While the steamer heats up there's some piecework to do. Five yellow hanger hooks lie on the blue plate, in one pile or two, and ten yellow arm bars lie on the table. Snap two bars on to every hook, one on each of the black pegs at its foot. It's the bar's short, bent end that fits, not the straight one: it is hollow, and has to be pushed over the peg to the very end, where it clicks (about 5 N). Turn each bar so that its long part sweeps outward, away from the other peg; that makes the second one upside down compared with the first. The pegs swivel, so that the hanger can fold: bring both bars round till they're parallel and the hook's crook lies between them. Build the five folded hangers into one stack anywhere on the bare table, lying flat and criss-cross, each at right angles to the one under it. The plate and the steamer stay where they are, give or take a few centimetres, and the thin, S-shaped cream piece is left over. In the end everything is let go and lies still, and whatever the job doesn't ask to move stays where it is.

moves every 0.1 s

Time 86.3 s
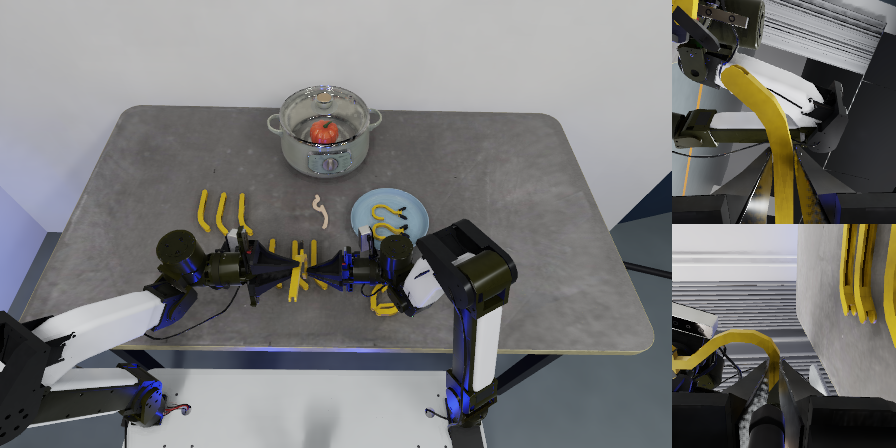C555 R486688350400507502507600496006 L486654334600496500496405532012

R500494500504500502495 L499492499504500498490
R500494500504500502495 L499492498504500498490
R500496500 L499492499504500498490
R500497500 L499492499504500498490
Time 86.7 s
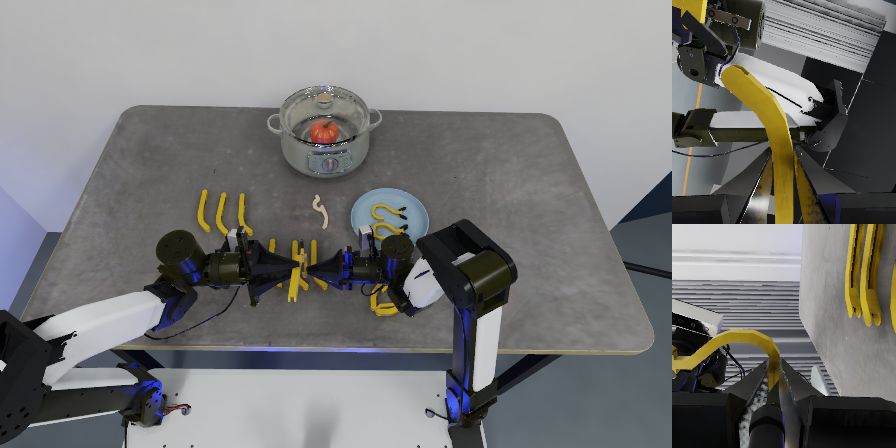C555 R486687351400505502505600498006 L486653333600495500496405531012

R500498500 L499493499504500498490
L499495499503500499490
L499497500
hold
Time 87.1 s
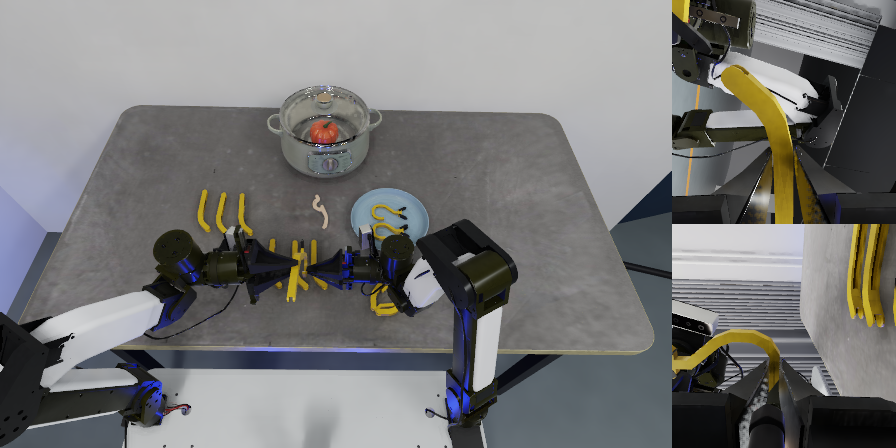C555 R486686351400505502505600499006 L485652333600494500494404528012

hold
hold
L500503503499501501490
L501506505499502503490
L501505504
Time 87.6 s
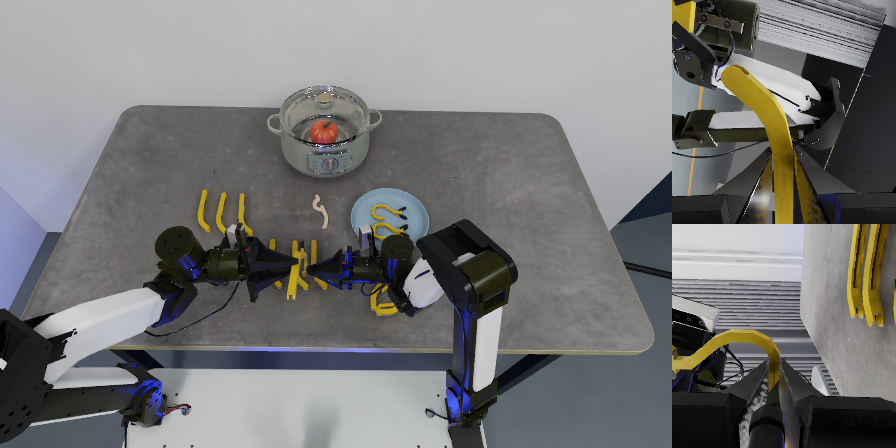C555 R486686351400505502505600499006 L486653334600496498496404528012

L500503501
hold
hold
hold
L500505502500501501490
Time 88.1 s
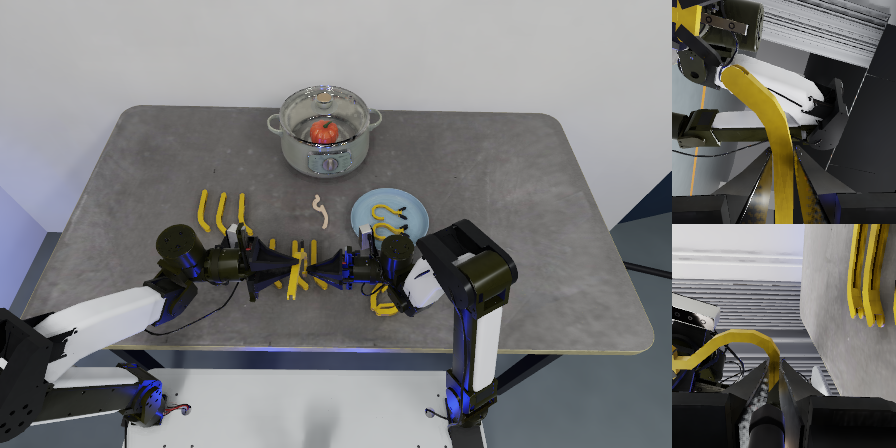C555 R486686351400505502505600499006 L485653335600497498497404529012

L500509504501502502490
L501509504
L501506503
L500505503
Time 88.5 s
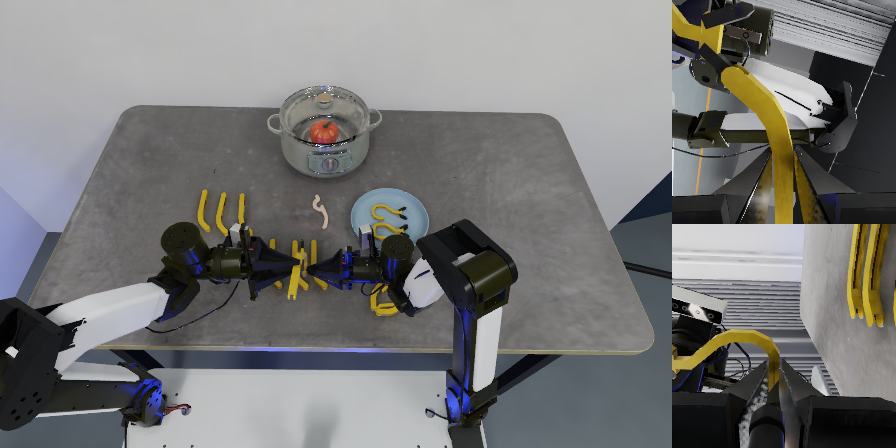C555 R486686351400505502505600499006 L486656336600498496500404528012

L500504502
L500506503
L500509505
L500510505
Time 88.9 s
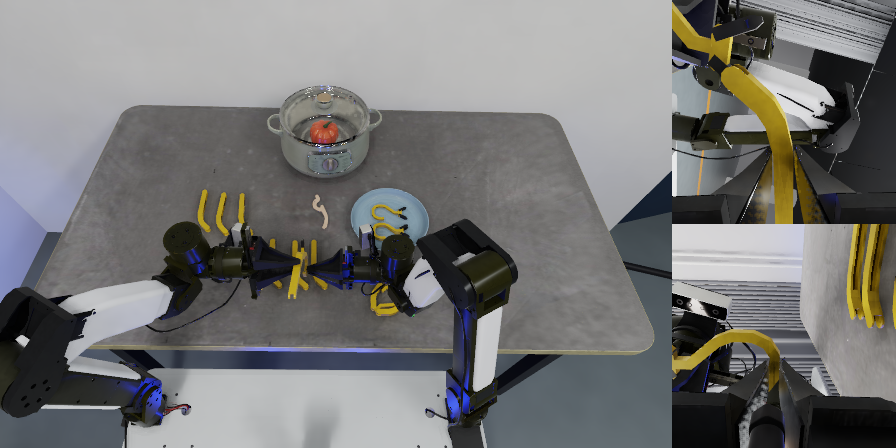C555 R486686351400505503505600499006 L486658337600498495499404527012

L500511506
L500511506
R499499498 L501512506
R499498496 L501510505497499501490
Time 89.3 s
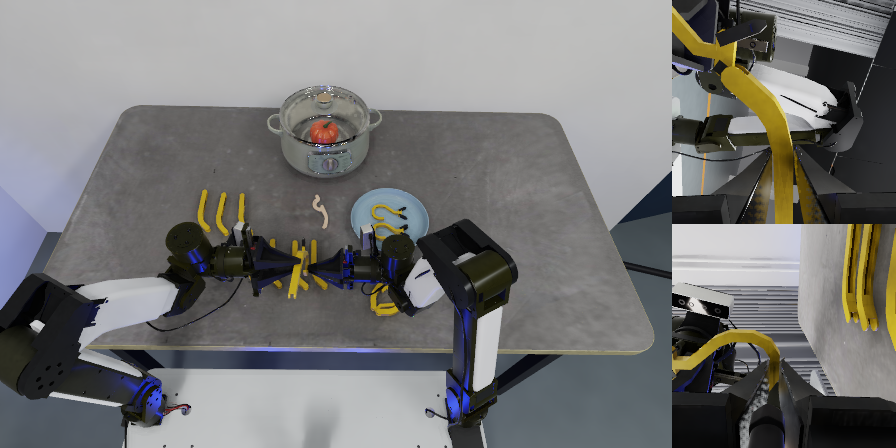C555 R487687352400506505506600497005 L486660338600497494498403524012

R499497496 L500509504496498501490
R499497496 L500506502496498502490
R499497496 L500503501496498502490
R499497496 L500503502496498502490
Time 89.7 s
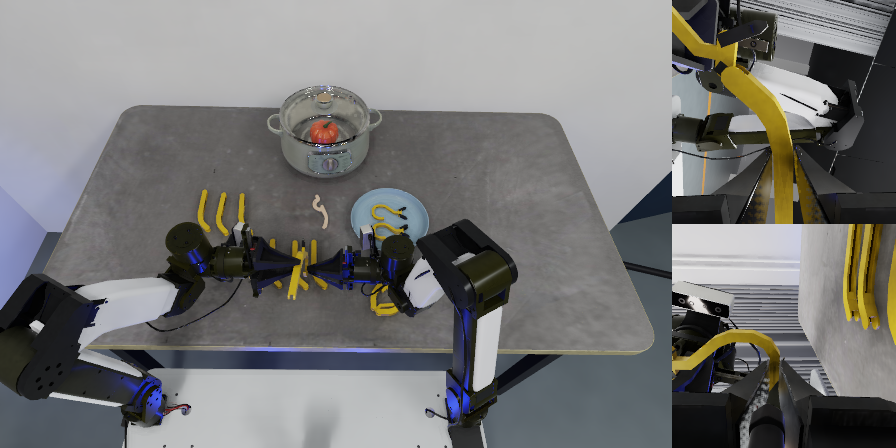C555 R486687351400505504505600498005 L486659338600497493499403525012

R500498498 L500505503496498501490
R500499498 L500506504496497501490
L500505504496497501490
L501505504496497501490
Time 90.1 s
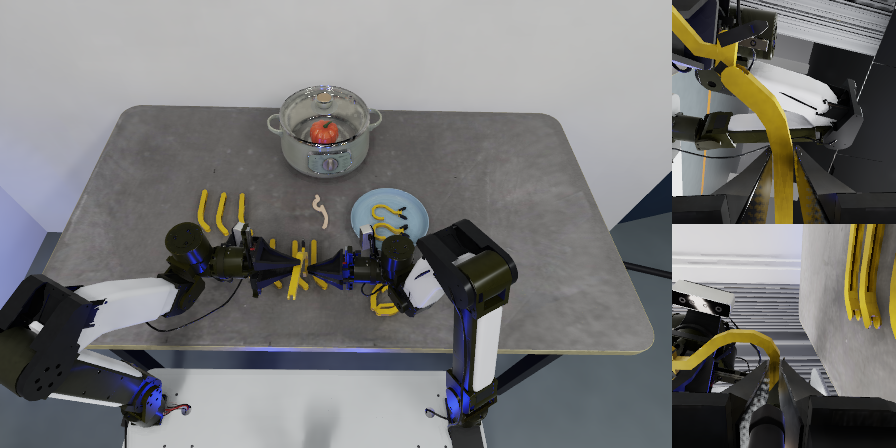C555 R486687351400505504505600498005 L486659338600497493499403525012

L501506504496497502490
L500506504497497501490
L500505504497497501490
L500504504498498501490
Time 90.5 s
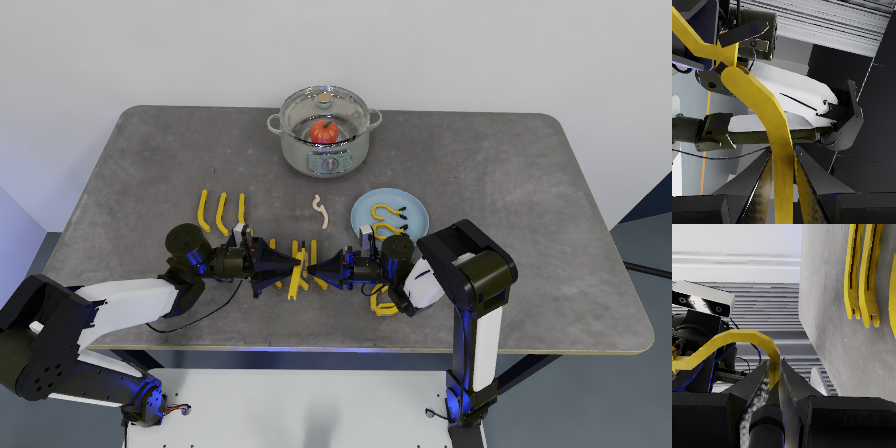C555 R486687351400505503505600498005 L486659338600497494498403525012

L500504504498498501490
L500503504498498501490
L500503503
L500503503
L500503503
L500503503
L500503503
L500503503
L500503503
L500503503
L500503503
L499497500
L499491496
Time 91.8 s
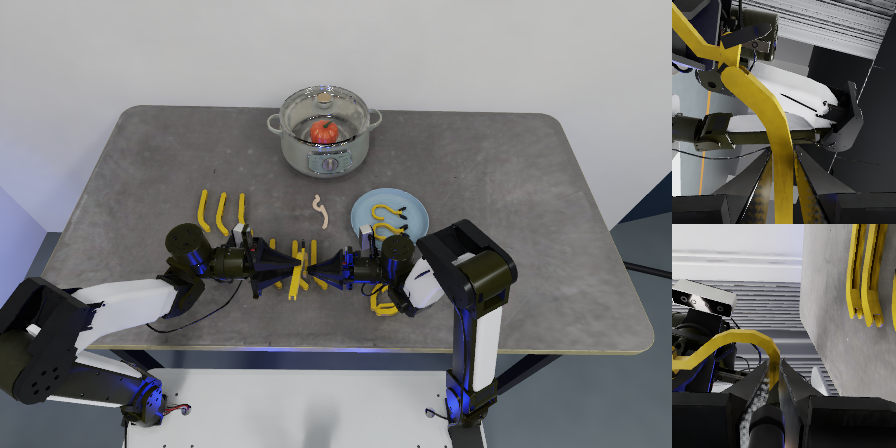C555 R486686350400504502504600499005 L486659337600498494499404527012

L499495499
R501503504498502499495 L500500503
R501505505497503498495 L500501504
R500504504498503498495 L499501504
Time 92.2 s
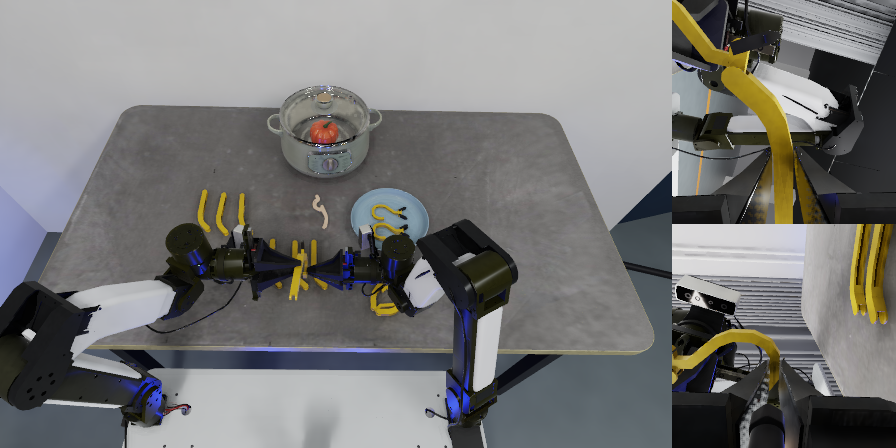C555 R486686350400505501504600499005 L486660337600498495500404529012

R500503504499503499495 L499502504
R500502503 L499503504
L499505504
L499507505
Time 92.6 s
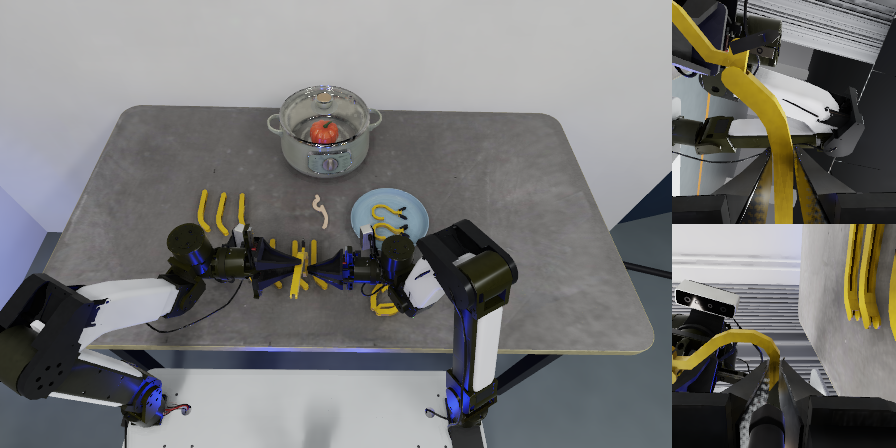C555 R486687351400506504506600498005 L486661339600497495499404527012

L500505503
R500498498 L500503502
R499497497 L499500500
R499497497 L499497498
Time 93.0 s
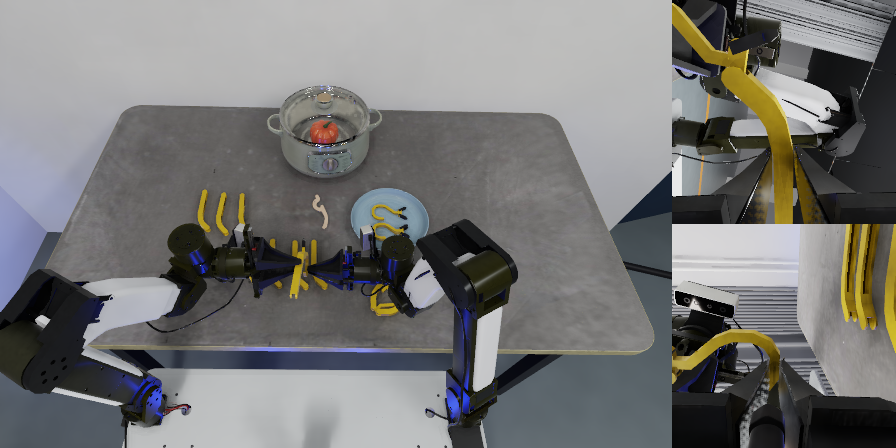C555 R486687351400506505506600498005 L486661339600497495499404527012

R500497498 L499497498
hold
hold
L500500502
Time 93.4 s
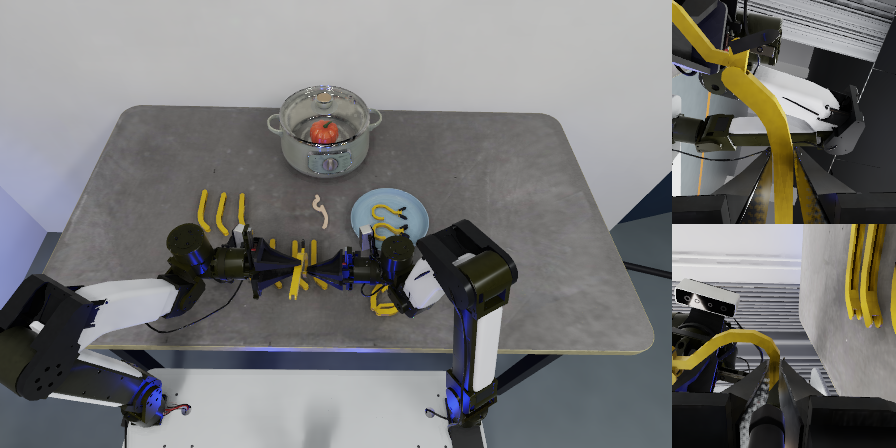C555 R486686351400505504505600498005 L486660338600497495499404527012

L500500502
L500500502
L499500502
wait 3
L500500501500500500514
L500500501500500500513
L500500500500500500510
R500509511495506497495 L501493488504506498500
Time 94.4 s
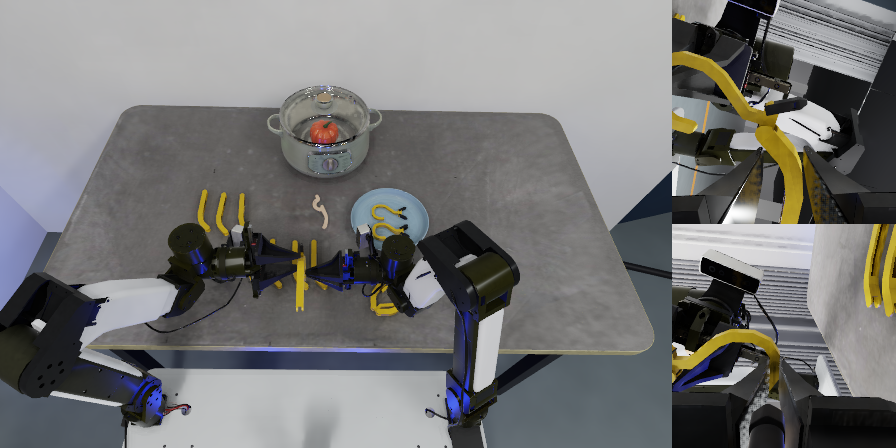C555 R486684348400503497503600503005 L485663341600500501499405531023

R500510511495507497495 L501492488504507498500
R501507508496505498495 L501494492503505498500
R501504505498503499495 L487500498508500500505
R501503502 L472504504513497502505
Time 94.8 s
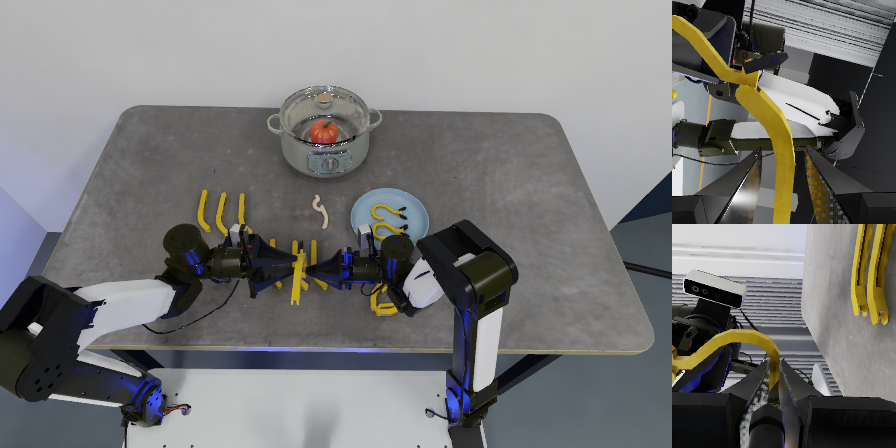C555 R486686350400504501504600500005 L484661339600498497499404527025

R503502503502504495495 L473513509525492507500
R505501505505507490495 L482521511535490512500
R508502507509509485495 L487526513542491518500
R509506507510508481495 L487528516544492522500
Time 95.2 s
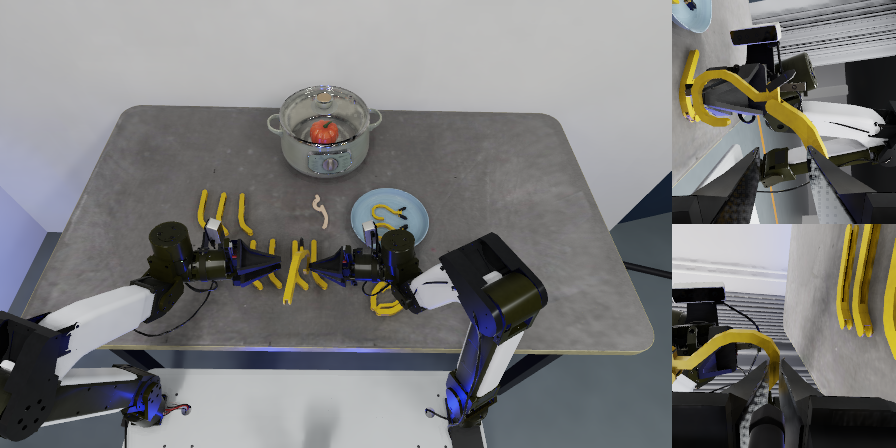C555 R488685352402517511517598506005 L475667344599512511514402483028

R509507506510506477495 L487527515545498527500
R509506506511503475495 L486526515544502530500
R510506505512500472495 L485527514543508533500
R511507505511497471495 L485528514542513535500
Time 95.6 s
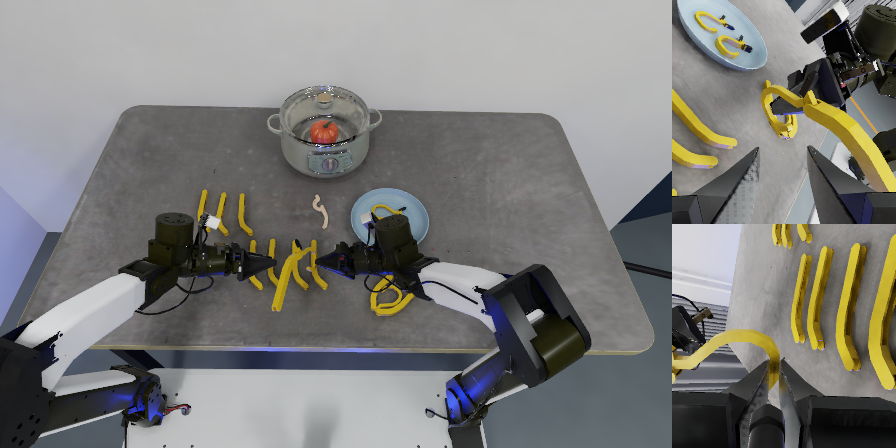C555 R491686355411540519543589516005 L471674349591535520540430441028

R511506504511494470495 L485528513540520537500
R512506504510491469495 L484527512537525538500
R512505503510487468495 L484527510533532538500
R513504503509484467495 L484526509530538537500
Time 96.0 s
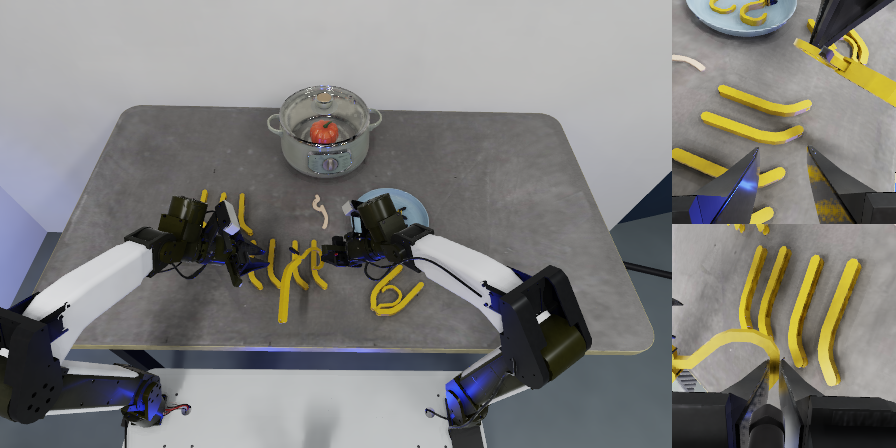C555 R495687357430569519571563532005 L466683356574564520537486408028

R513504502507481467495 L484526508526543535500
R514503502506479467495 L485525507522547534500
R514503502504476468495 L485524506517551530500
R514502502502474469495 L485523505513554528500
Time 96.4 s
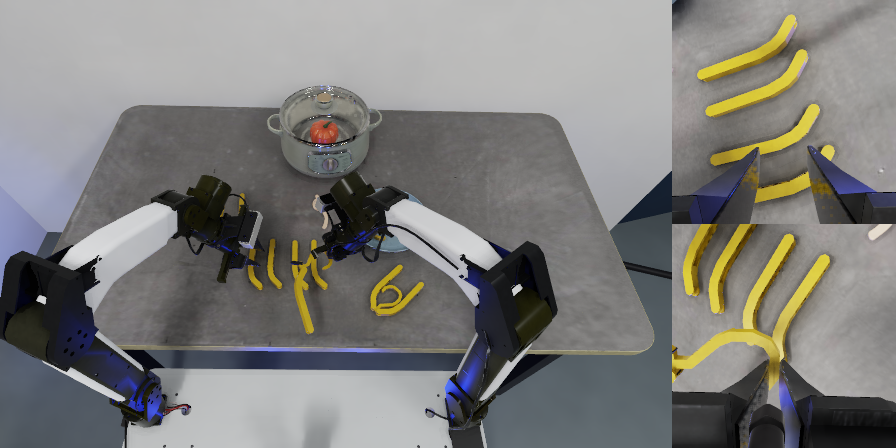C555 R499687360463592510577524558006 L461692361546588505471521407028

R514502501500472470495 L484523504507556524500
R514501500498471471495 L484521504503557522500
R513500499497473475495 L484520502498559518500
R512500499496477479495 L484520500494560516500
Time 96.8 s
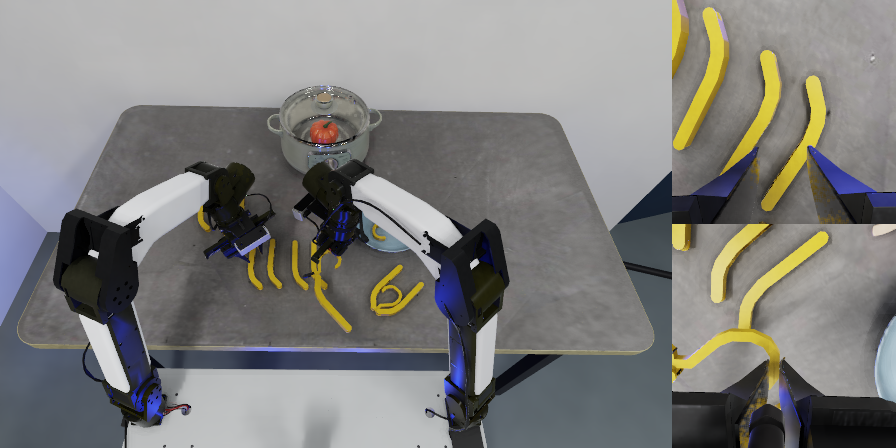C555 R502688362494600502558502582006 L456699366519597487413511451028

R508499498497486488495 L485517499491553512500
R504499497498494495495 L487514497490546509500
R501498498 L491507494492527505500
R500499499 L494503492494512503500
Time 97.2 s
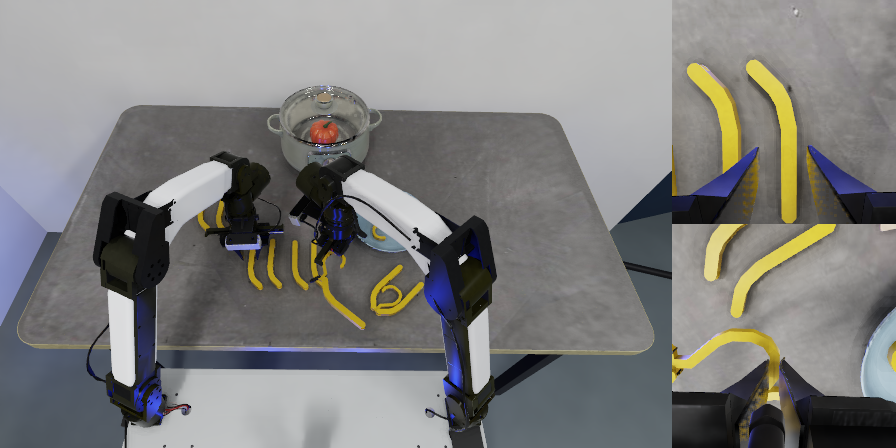C555 R503688361501600500550499586006 L454704367502597477400501495028

L496500492495503502500
L497501493496501502500
L497502493496500502500
L497502493496500502500
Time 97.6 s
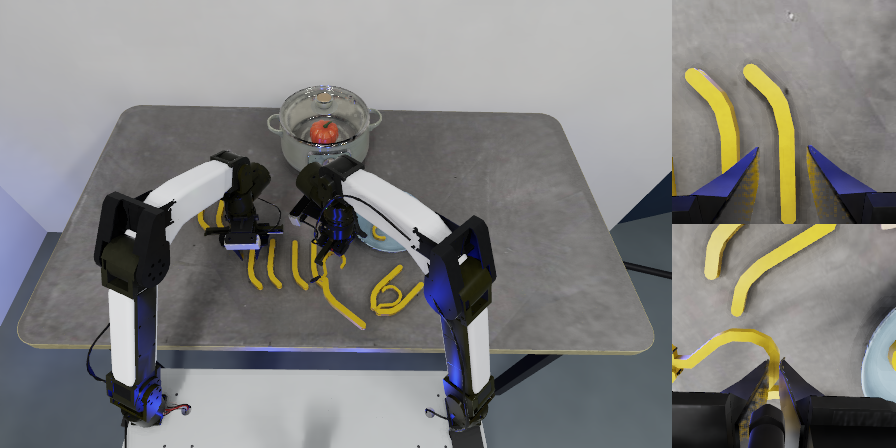C555 R503688361502600500550500586006 L453704366501597475400500497028

L498501495497500501500
L499500497
hold
hold
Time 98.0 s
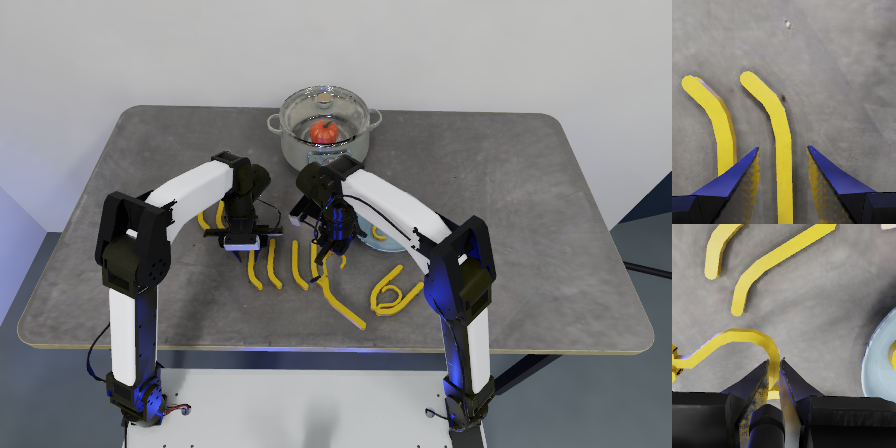C555 R503688361502600500550500586006 L453704365500596473400499497028

hold
L500510500
L500520500
L501522501
L501519502
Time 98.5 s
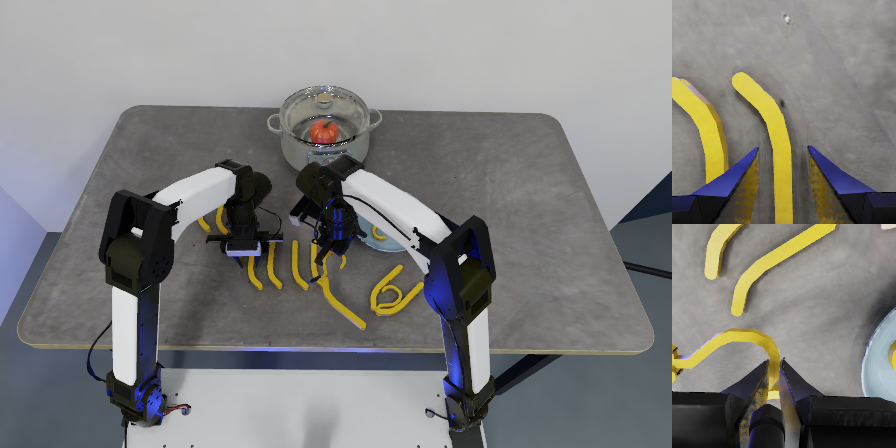C555 R503688361502600500550500586006 L452710365500596472400499497028

L501512502
L501509501
L501505501
L500503501
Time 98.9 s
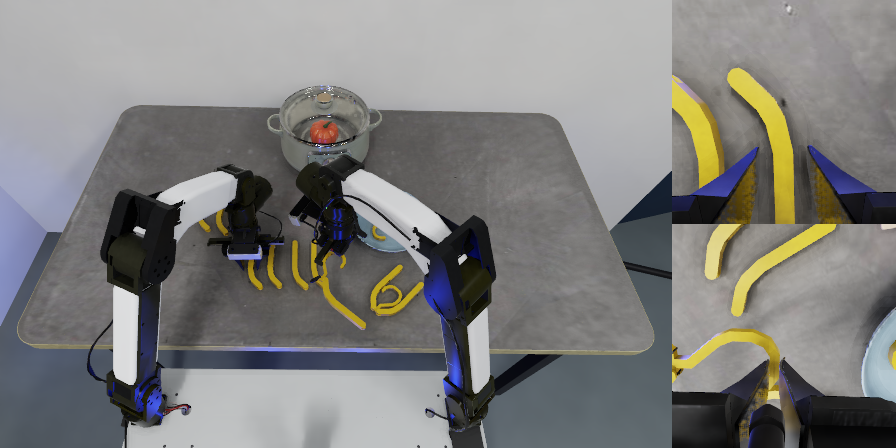C555 R503688361502600500550500586006 L453712365500596473400499497028

hold
hold
L501501501500500500472
L501501501500500500472
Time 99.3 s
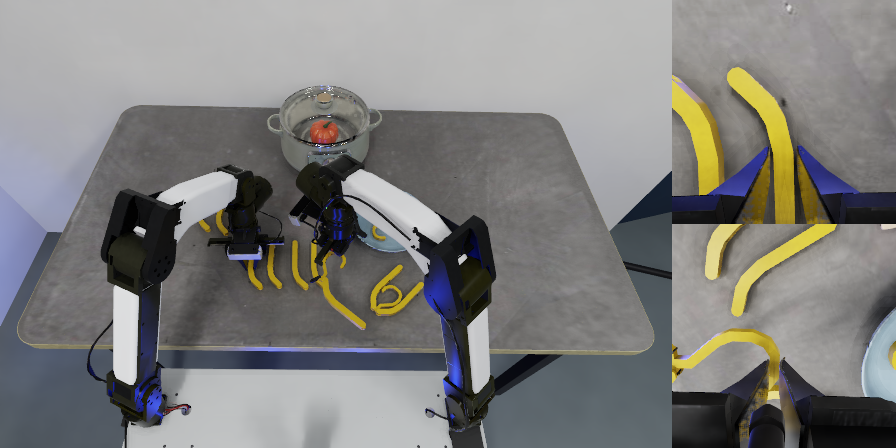C555 R503688361502600499550500586006 L453713365500596473400499497013

L500501501500500500486
L500500501501500500489
L501500501501500500489
L500500501500500500489
L501482498501497500490
L503463496502494501490
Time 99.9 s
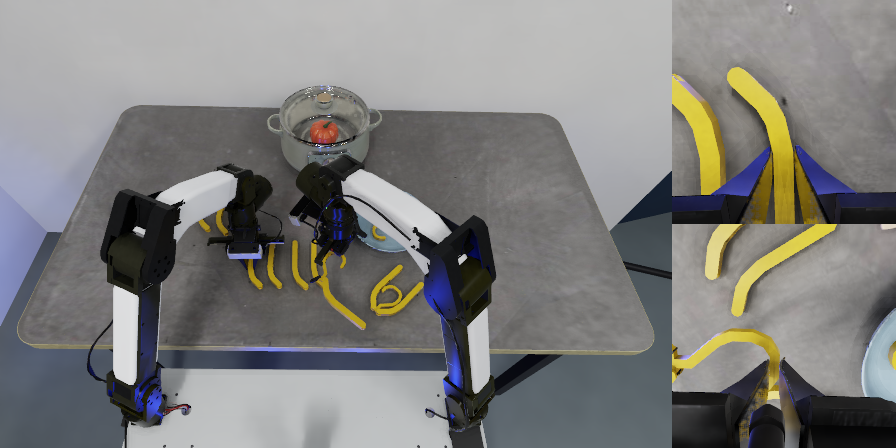C555 R503688361502600499550500586006 L453712365500596473400499497012

L509459482504477501490
L515467469505462501490
L519477463504453499490
L521480466504450498490
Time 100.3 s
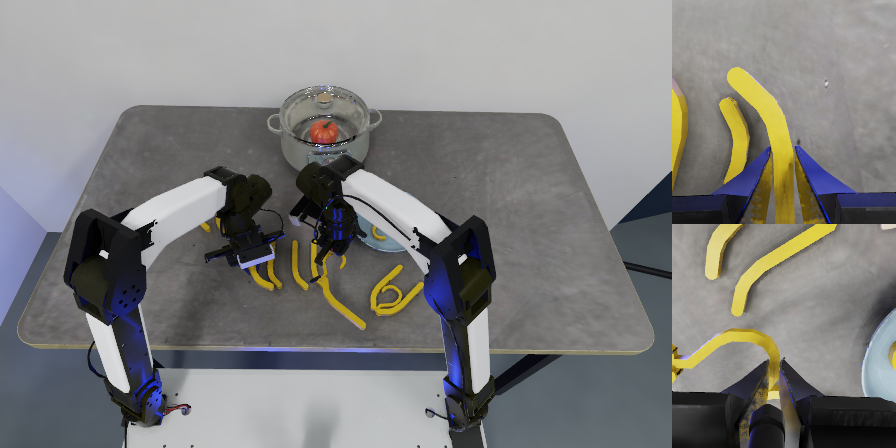C555 R503688361502600499550500586006 L457699356506598481408498462012

L521480467501449496490
L522479467499449494490
L523479467497450491490
L525479468495451490490
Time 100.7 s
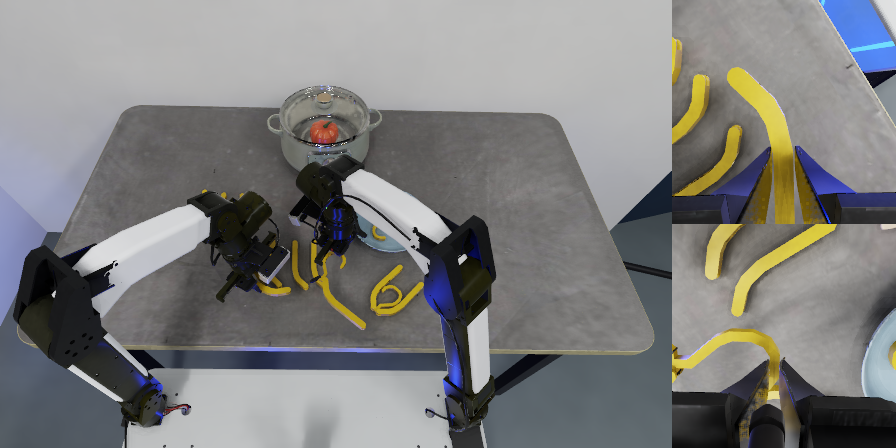C555 R503688361502600499550500586006 L465692342521597491452502412012

L524485484495467492490
L523491499497482495490
L516496506499493497490
L512496506500497497490
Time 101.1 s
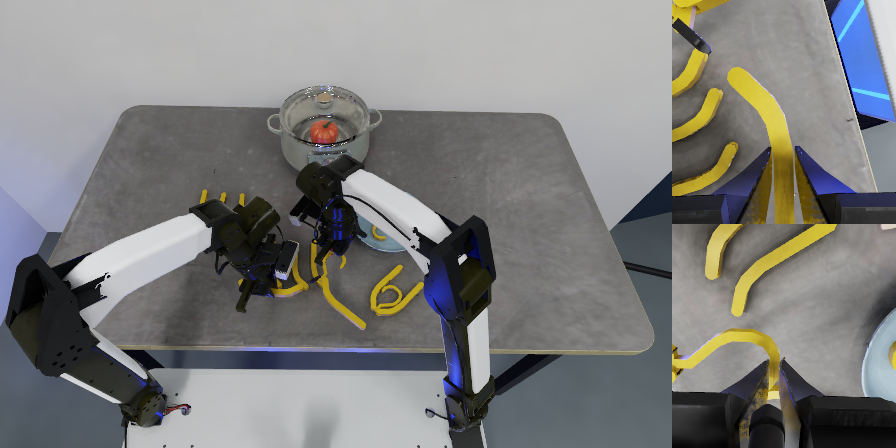C555 R503688361502600499550500586006 L470690340526596492473500404012

L508496504
L506496502
L505496501
L504496501
L504496501
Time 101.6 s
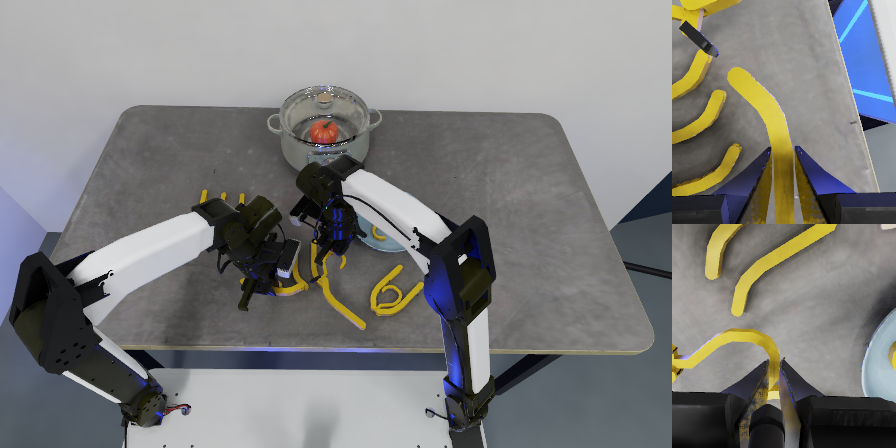C555 R503688361502600499550500586006 L471690340526596492473500404012

L504496501
L503496501
L502497501
L501498500
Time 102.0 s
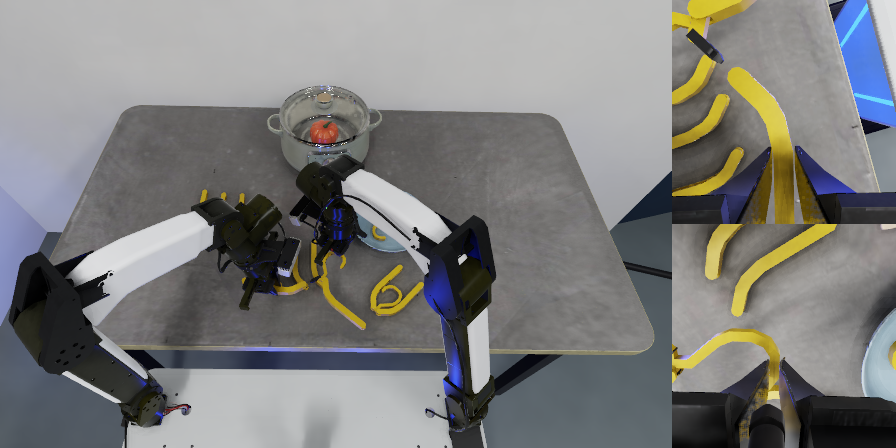C555 R503688361502600499550500586006 L472689341528596493473500404012

hold
hold
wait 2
L503502501
L505504503500499499490
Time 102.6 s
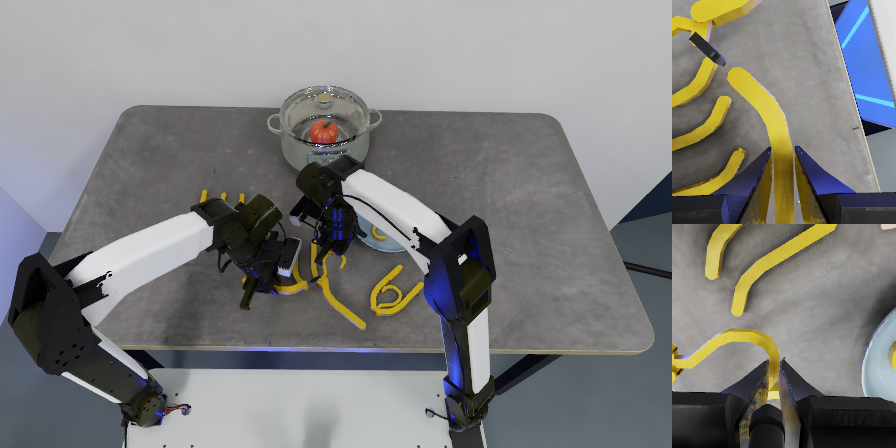C555 R503688361502600499550500586006 L473689341529596493473501404012

L506503503
L504503503
L505502503
L506501504
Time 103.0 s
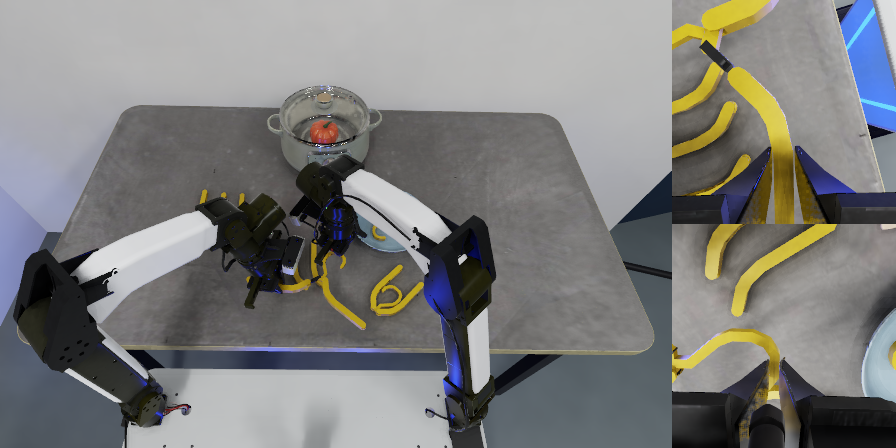C555 R503688361502600499550500586006 L474689342529595493474501403012

L506501504
L506501503
L506500503
L506500504
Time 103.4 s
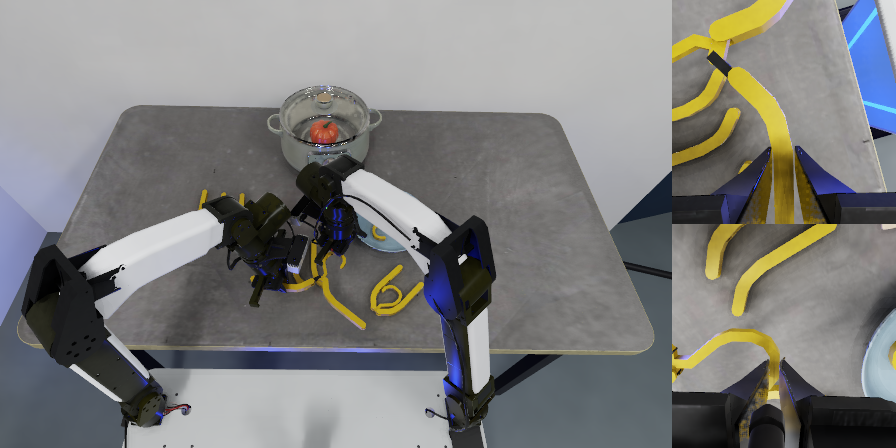C555 R503688361501600499550500586006 L476690342529595493474501403012

L507500506
L509500507
L510500507
L510500506
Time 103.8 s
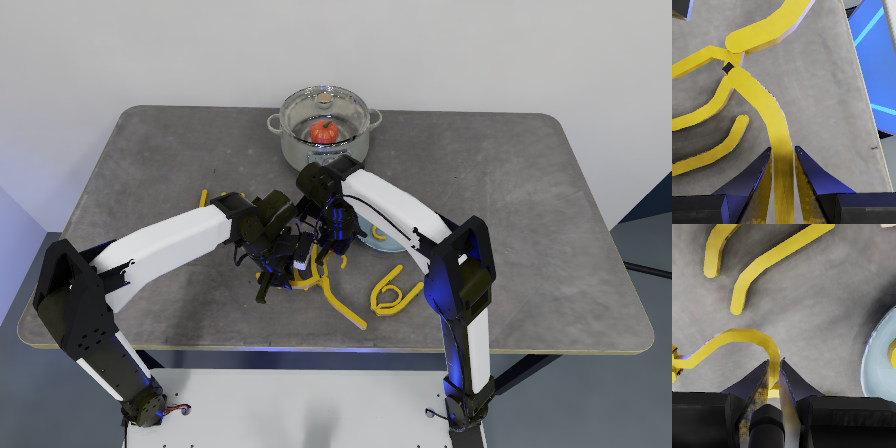C555 R504688361503600500550499586006 L479690344528596493474500403012

L510500506
R498500499 L511500507
R496500498 L509499506
R495500497 L508499505
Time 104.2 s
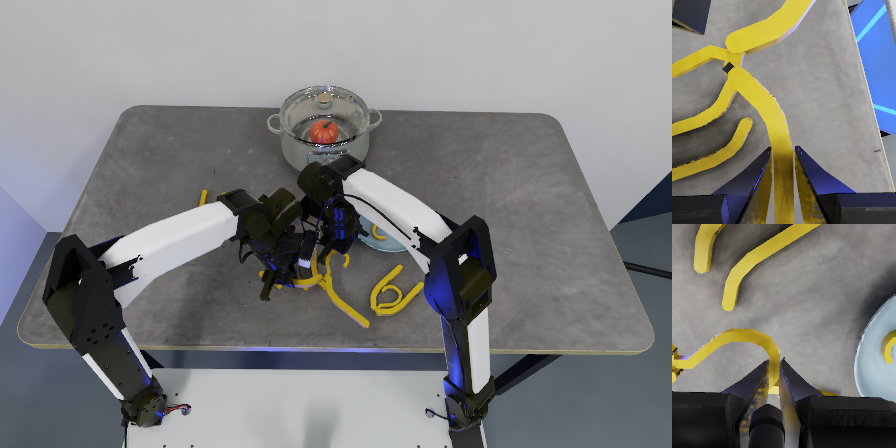C555 R505688362504600501551497586005 L480690345527596492474499403012

R494500497498500502495 L505499503
R494500497 L503500502
R495500497 L503500502
R496499498 L505499503502500498490
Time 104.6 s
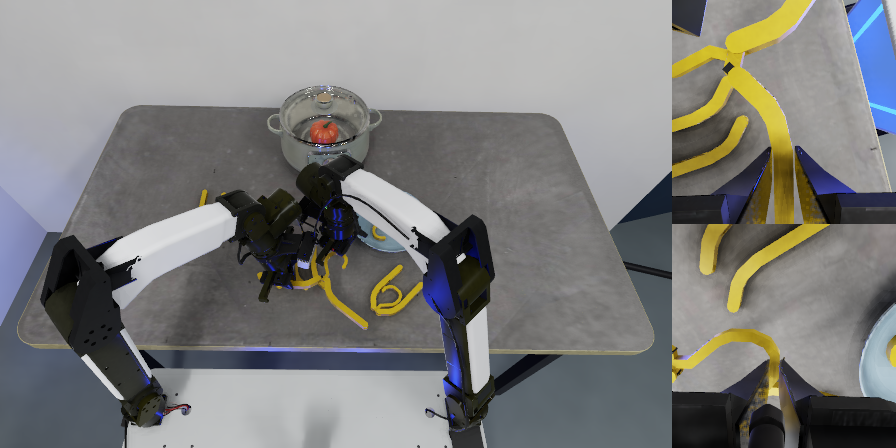C555 R504688361504600499550499586005 L479690344527596491474498403012

R498499499 L506499505502500498490
R498499499 L506499505502500498490
R498499499 L506499505502500498490
R498499500 L506499505502500497490
L506499504502500497490
L504500503
